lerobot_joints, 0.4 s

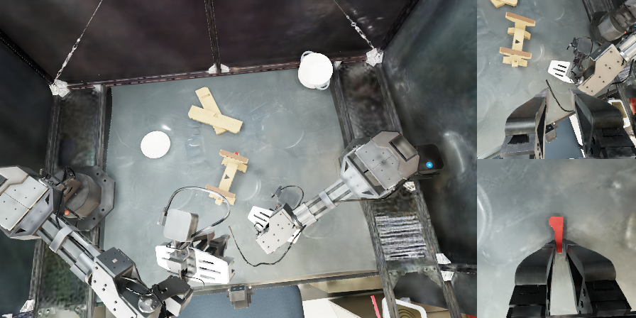R joints 27 28 9 168 -77 -22, -120 -138 13, 37 -25 -89, -56 -83 0, 7. L joints -40 20 -28 42 96 -112, -183 27 303, 49 -46 -74, -29 -89 35, 25. Camera -222 -22 923, 31 -2 -95, -10 -99 -2
{"right_j1.pos": 27.3, "right_j2.pos": 28.1, "right_j3.pos": 8.9, "right_j4.pos": 167.7, "right_j5.pos": -77.1, "right_j6.pos": -22.5, "right_grip.pos": 11, "left_j1.pos": -39.6, "left_j2.pos": 19.6, "left_j3.pos": -28.0, "left_j4.pos": 42.0, "left_j5.pos": 95.6, "left_j6.pos": -112.3, "left_grip.pos": 39}

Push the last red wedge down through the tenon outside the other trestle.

{"right_j1.pos": 30.5, "right_j2.pos": 21.7, "right_j3.pos": 8.8, "right_j4.pos": 160.4, "right_j5.pos": -79.3, "right_j6.pos": -23.5, "right_grip.pos": 0, "left_j1.pos": -38.9, "left_j2.pos": 16.2, "left_j3.pos": -27.0, "left_j4.pos": 41.0, "left_j5.pos": 94.7, "left_j6.pos": -93.3, "left_grip.pos": 41}
